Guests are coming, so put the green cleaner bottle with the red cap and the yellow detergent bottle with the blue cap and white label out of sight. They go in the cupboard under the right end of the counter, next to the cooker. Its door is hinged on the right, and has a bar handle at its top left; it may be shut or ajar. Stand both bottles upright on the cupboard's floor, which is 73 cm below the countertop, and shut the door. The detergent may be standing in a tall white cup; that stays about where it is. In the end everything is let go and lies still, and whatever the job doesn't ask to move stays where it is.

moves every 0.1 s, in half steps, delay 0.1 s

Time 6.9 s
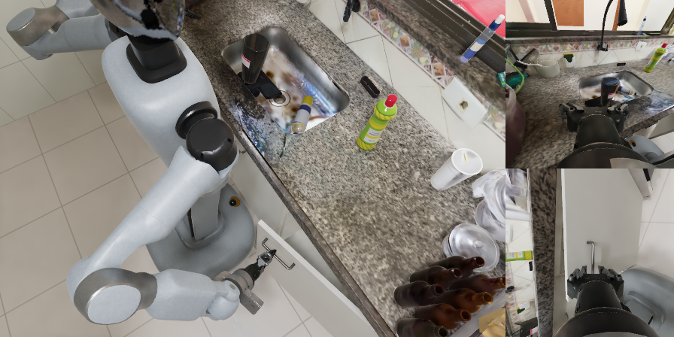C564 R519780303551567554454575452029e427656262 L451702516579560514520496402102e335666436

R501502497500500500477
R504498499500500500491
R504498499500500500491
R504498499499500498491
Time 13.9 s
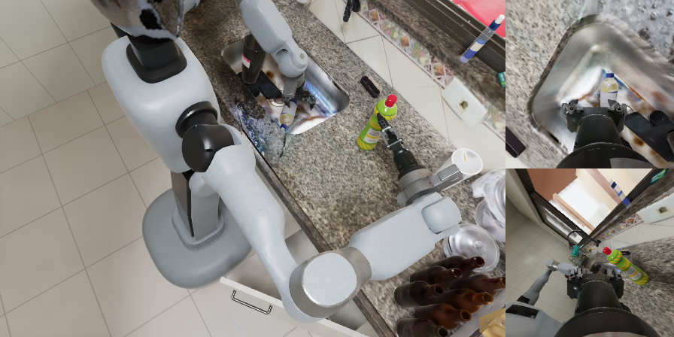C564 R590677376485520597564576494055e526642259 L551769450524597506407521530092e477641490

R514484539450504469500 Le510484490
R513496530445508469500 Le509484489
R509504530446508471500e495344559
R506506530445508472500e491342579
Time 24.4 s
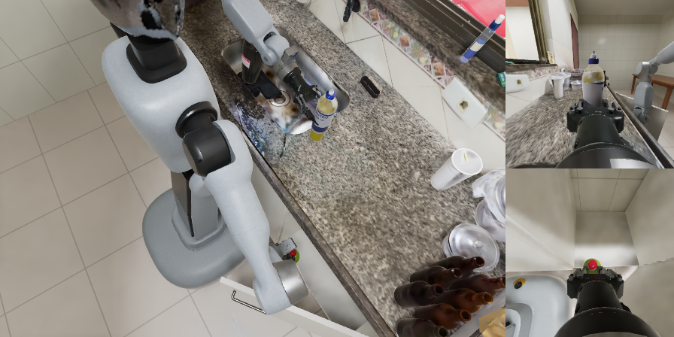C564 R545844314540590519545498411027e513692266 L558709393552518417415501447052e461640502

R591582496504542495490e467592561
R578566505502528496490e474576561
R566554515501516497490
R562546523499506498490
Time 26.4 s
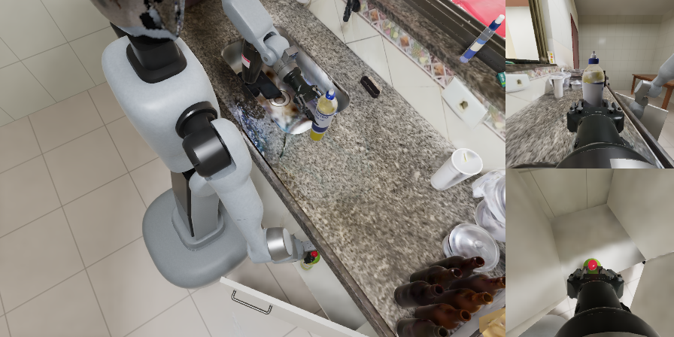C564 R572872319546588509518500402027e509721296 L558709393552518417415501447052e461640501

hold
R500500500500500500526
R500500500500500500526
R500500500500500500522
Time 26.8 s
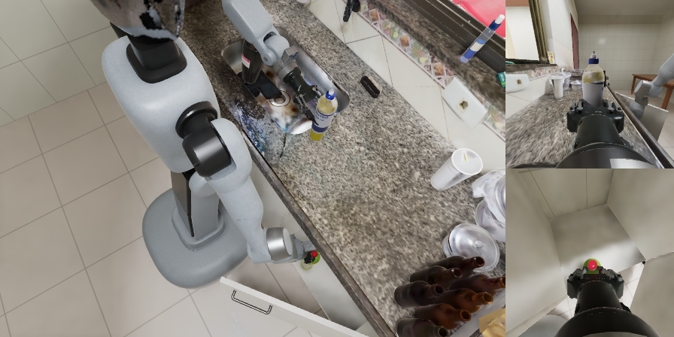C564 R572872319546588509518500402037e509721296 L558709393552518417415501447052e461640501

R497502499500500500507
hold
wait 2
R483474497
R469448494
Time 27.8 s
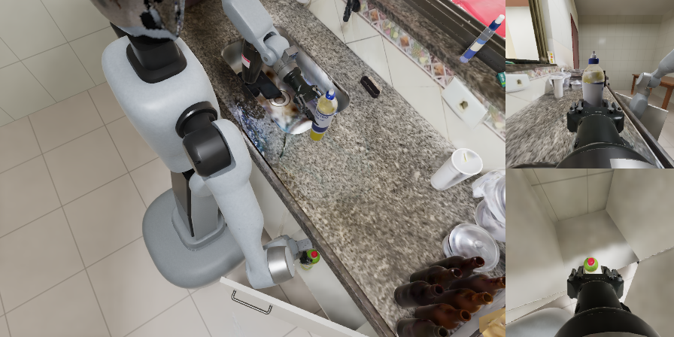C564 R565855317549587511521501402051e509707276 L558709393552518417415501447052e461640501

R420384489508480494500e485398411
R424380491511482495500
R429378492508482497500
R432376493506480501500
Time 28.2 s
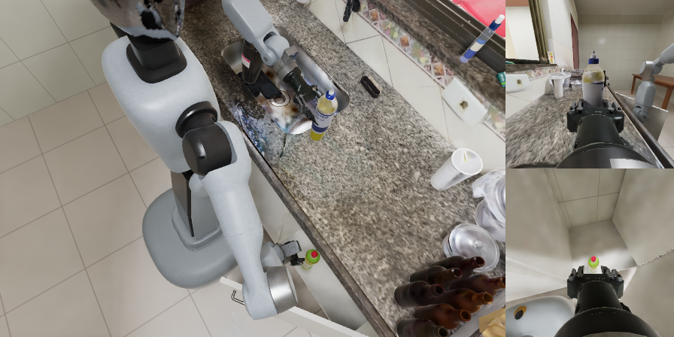C564 R551831314551583522534505406051e509686260 L558709393552518417415501447052e461640501

R436374498505480507500
R440374497501480509500e549362486
R446370503501482512500e559358505
R448368506500482514500
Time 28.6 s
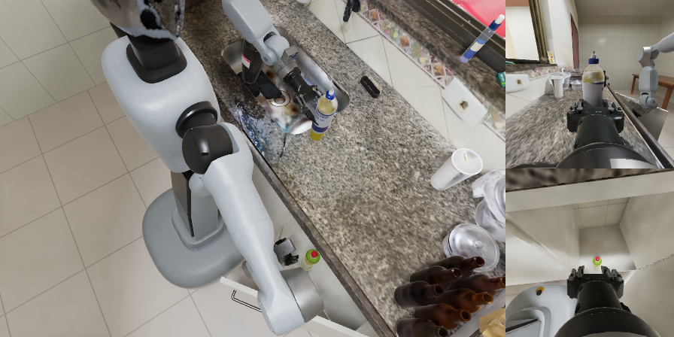C564 R541805313545584531546508412051e518659256 L558709393552518417415501447052e461640501

R454366507498482516500
R456368506497484517500
R458368509497482517500e573340603
R461366510497480517500e555338620
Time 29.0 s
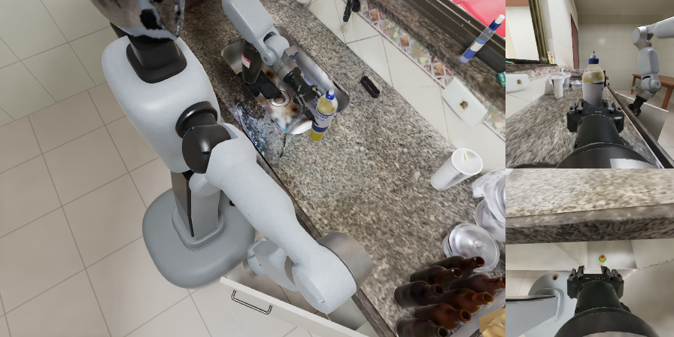C564 R533778314532588535556512418051e531627267 L558709393552518417415501447052e461640501

R466366514497478517500
R476366514499478513500
R490366524501474509500e443346609
R499368527503472505500e408354596
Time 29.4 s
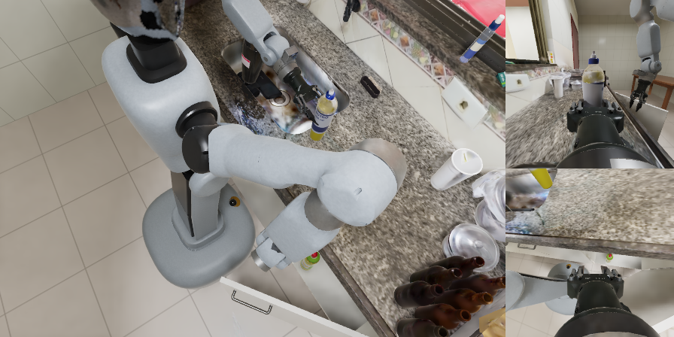C564 R526751317516591539567519428051e535596292 L558709393552518417415501447052e461640501

R520372544508468497500
R530382555510464493500
R540392572509462492505e390426558
R544400579506462491505e388440542
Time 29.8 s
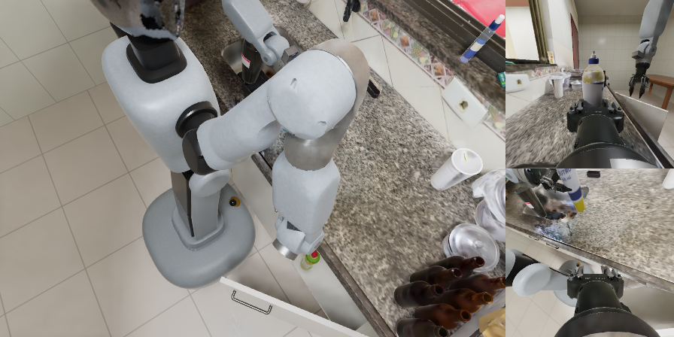C564 R529726328504588547582523448052e516572310 L558709393552518417415501447052e461640501

R551402589505462487500
R551408589503462486500
R549412593501462487500
R551412596500462486500e433490483
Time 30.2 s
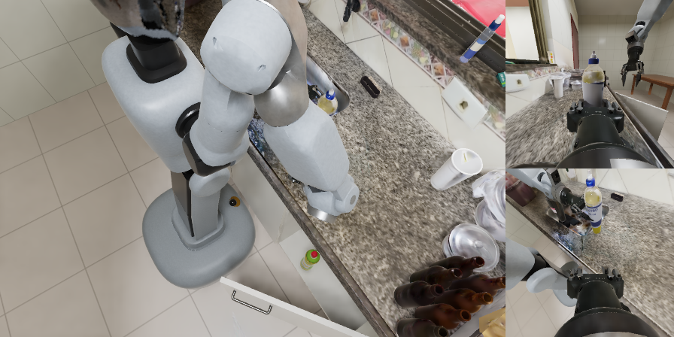C564 R537706346497586551594519473056e498564318 L558709393552518417415501447052e461640501

R549414597500462486500e447498458
R550410606503462483500
R549414604502464484500
R549416600500464486500e518508476
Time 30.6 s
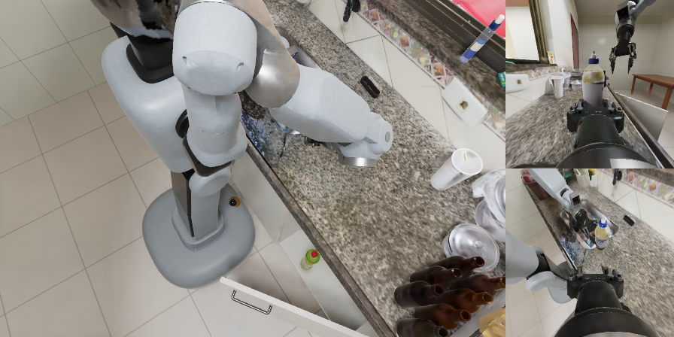C564 R546689366492587549599510499056e490562316 L558709393552518417415501447052e461640501

R549418597499464488500e538512464
R549414604504464488500
R541434581502474489500
R529454557500482493500e537508497
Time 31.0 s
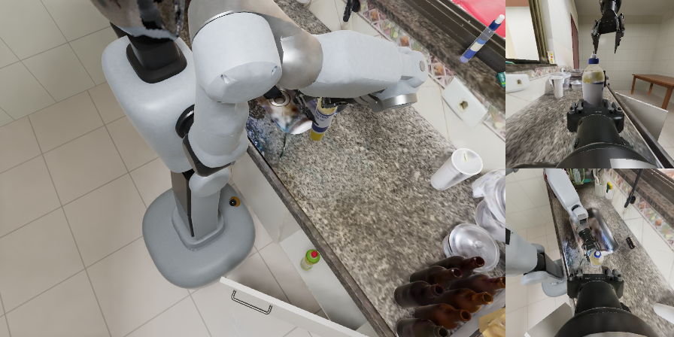C564 R555673385487588547597502524056e495564314 L558709393552518417415501447052e461640501

R515476529499490496500e526510485
R506490513
hold
hold
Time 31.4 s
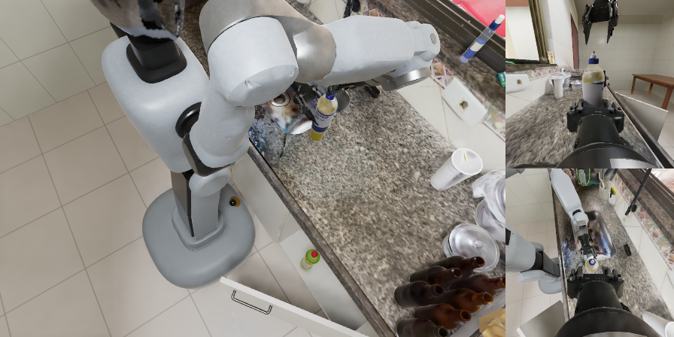C564 R558669391487588546595499530056e499565314 L558709393552518417415501447052e461640501

hold
R498522511
R495540518499502503500
R488544518
R491526511e524510486
R492520510e523512480
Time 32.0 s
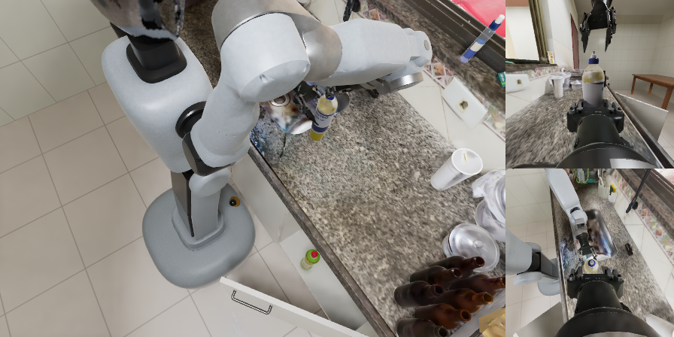C564 R558675393486588545596500529056e503565316 L558709393552518417415501447052e461640501

R495520513
R492522510
R493518507
R495516506
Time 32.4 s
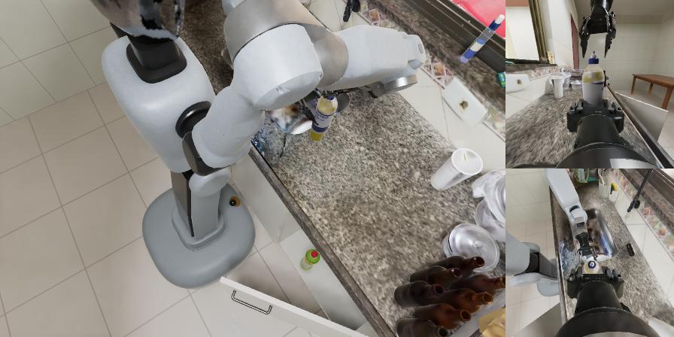C564 R557678395486588545596500529056e506567314 L558709393552518417415501447052e461640501

R496514508e515506494
R496512508e514508493
R495512506
R495512503
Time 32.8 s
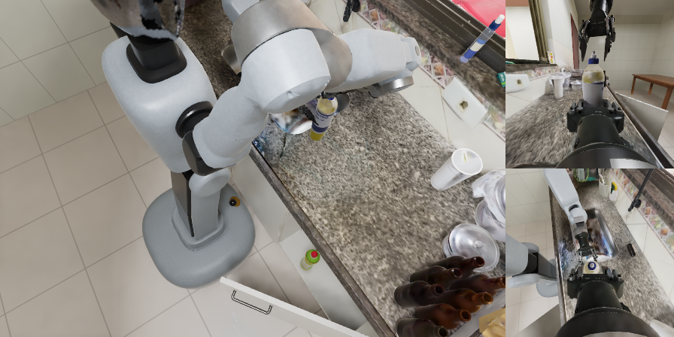C564 R557681397486588546596500529056e509568313 L558709393552518417415501447052e461640501

R497510502498500501460
R497504502498500501460
R498502501500500500460
R498500501500500500474
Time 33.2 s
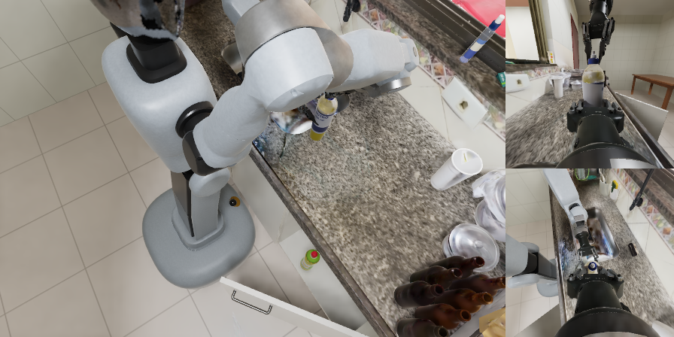C564 R556682397486588545596500529025e509568314 L558709393552518417415501447052e461640501

R500500500500500500477
R500500500500500500477
R498500501500500500478
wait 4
L500500500500500500540
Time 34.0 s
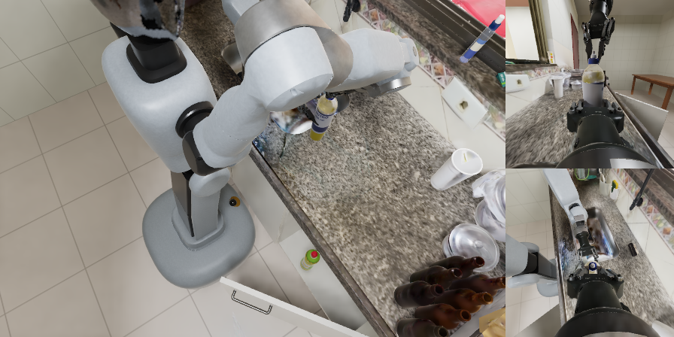C564 R556682397486588545596500529022e509568314 L558709393552518417415501447052e461640501

L500500500500500500540
L498502501500500500540
L498506501498500501524
L498506501499500503510
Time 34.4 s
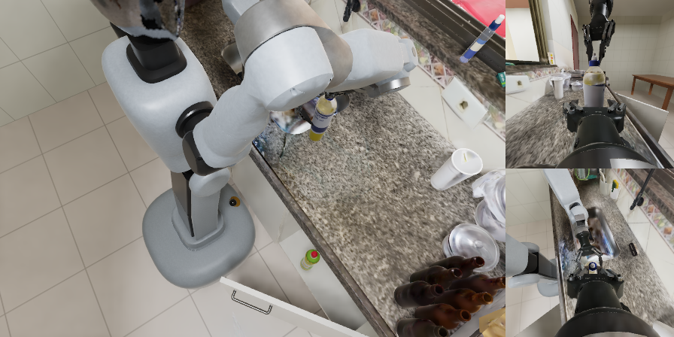C564 R556682397486588545596501529022e509568314 L559708392552517417415501447093e461640501

L499506503
hold
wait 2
L485496525
L471492549
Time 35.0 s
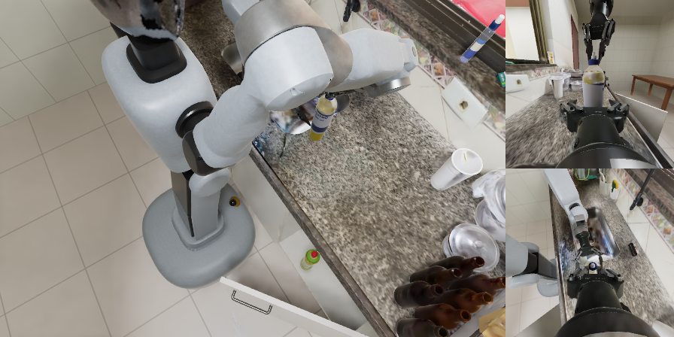C564 R556682397486588545596501529022e509568314 L558708393552517416415500447099e459640502

L451482577
L435474590
R485498479 L433466601
R468496457498498501490 L433462597e374498528
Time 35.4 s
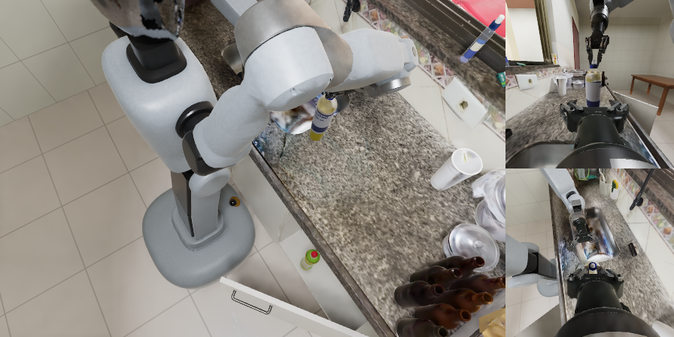C564 R556682397486588545596500529022e508568313 L548704411552518417415500447099e443637508

R442494421498498504490 L436458597e373506519
R426490403496498505490e429512403 L439454595
R417490392496498505490e414522392 L453462573
R416490398499498506490 L465476555
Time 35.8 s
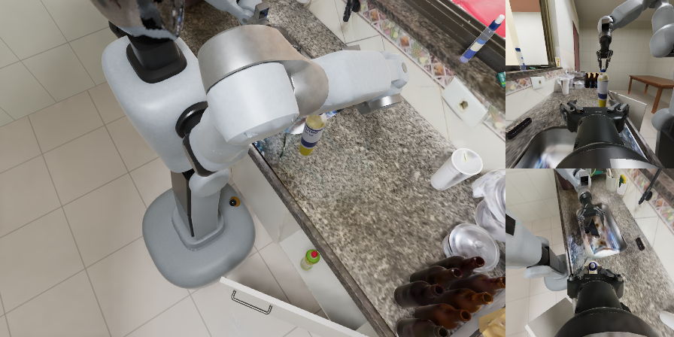C564 R544680380483589542595503531022e496568300 L534696430552518416415500447099e420636511

R415492393497500507490 L483488528
R415494393496500505490 L498496511
R418500394495500506490e389540440
R418506394492500510490e397542452
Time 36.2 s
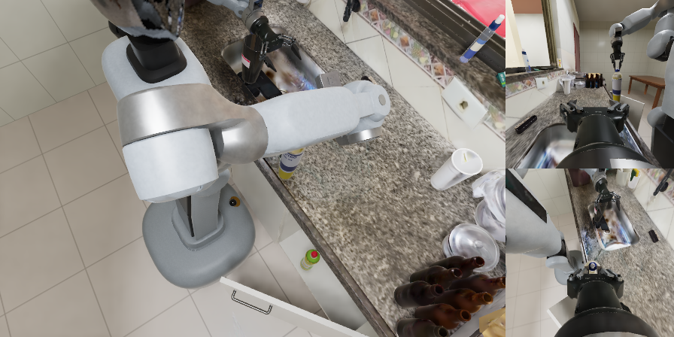C564 R528679358479590539594508532022e476573286 L531694436552518417415500447099e413636511

R438548412492502510490
R458586427491502511490
R466612443495502511490
R472622451498502508490
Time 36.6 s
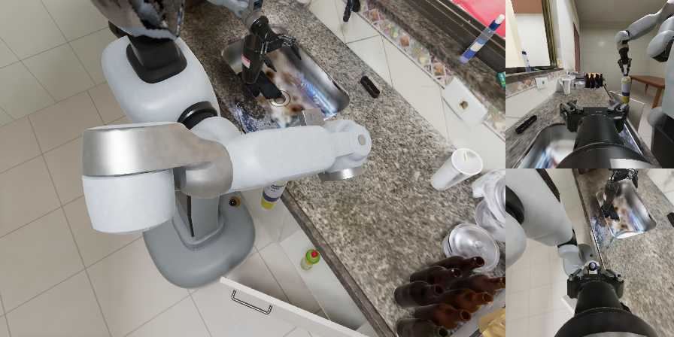C564 R518690340475591533594515531022e468579279 L531694436552518417415500447099e413636511

R472624456502502506490
R472626459
R473626460
R473624460503500505490
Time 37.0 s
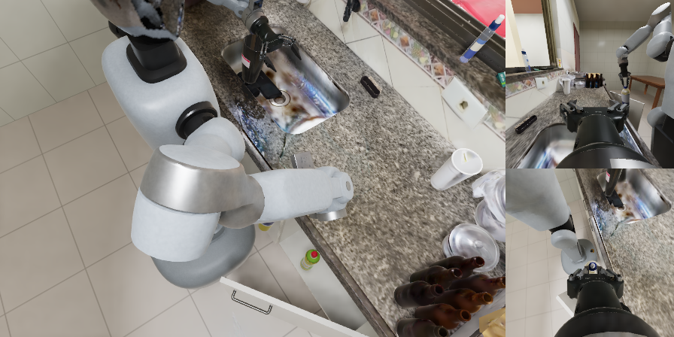C564 R516716330475591533594515530022e482583273 L531694436552518417415500447099e413636511

R480626460502504503490
R483628461501506502490
R484628462500508500490
R487628463500510500490
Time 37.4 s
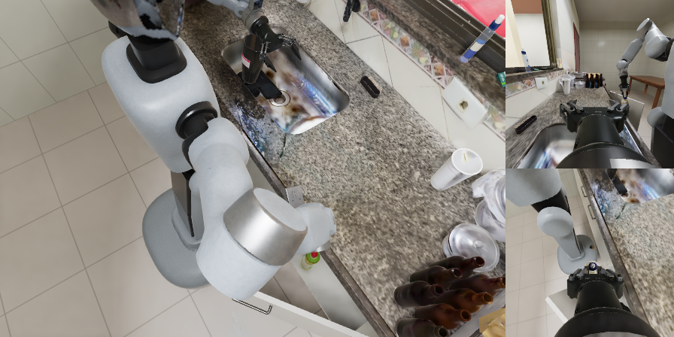C564 R515742322477591535595513528022e500596265 L531694436552518417415500447099e413636511

R492630467501512497490
R495632467499516496490e573598479
R500632471498520494490e566602484
R500632471495522493490
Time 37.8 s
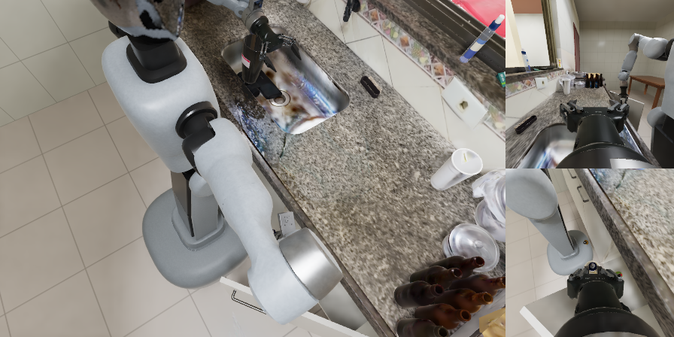C564 R516769316486591538598508517022e514615259 L531694436552518417415500447099e413636511

R508632480495526493490
R514632488498532494490
R522630500500536493490
R525630505500540493490
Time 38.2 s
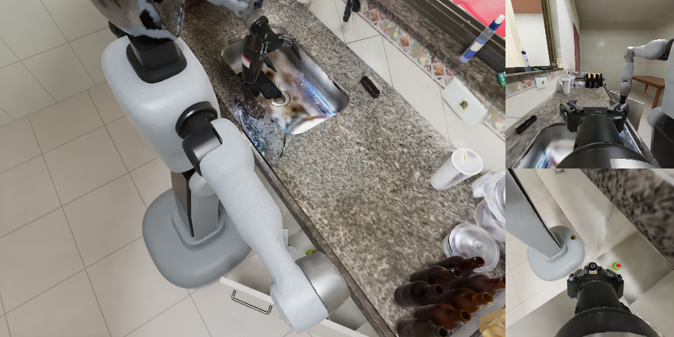C564 R521795313501593538600501495022e522640257 L531694436552518417415500447099e413636511

R531628517501544494490
R533626524502548496490
R537622533505552497490
R540618538507554495490e463636523
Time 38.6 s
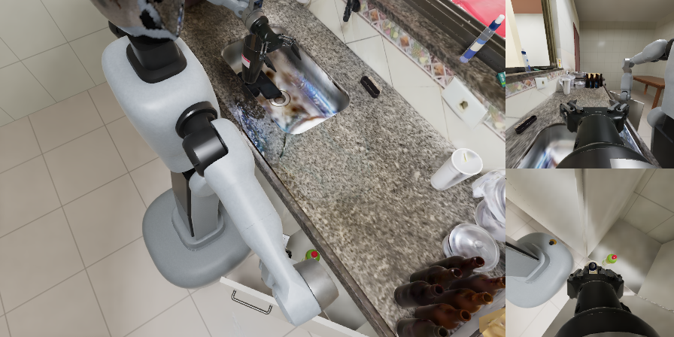C564 R530821316518592535592497460022e523667260 L531694436552518417415500447099e413636511

R545616542507556495490e447634529
R546616539506560498490
R549616539506558498490
R553614546507556495490
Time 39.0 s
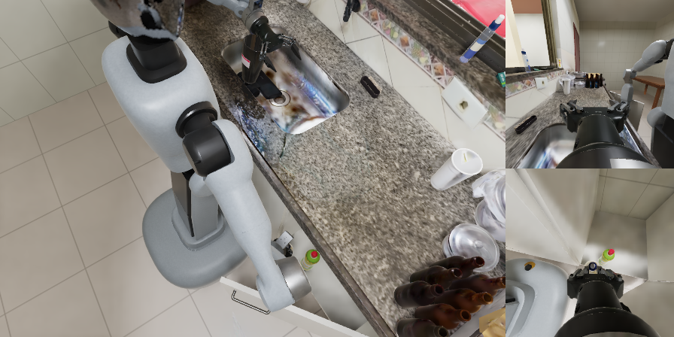C564 R540845324533590528567499425022e515693268 L531694436552518417415500447099e413636511

R553594542504542495490
R552574537502528496490e459584571
R556556532501516497490e473562564
R550550531502508499490
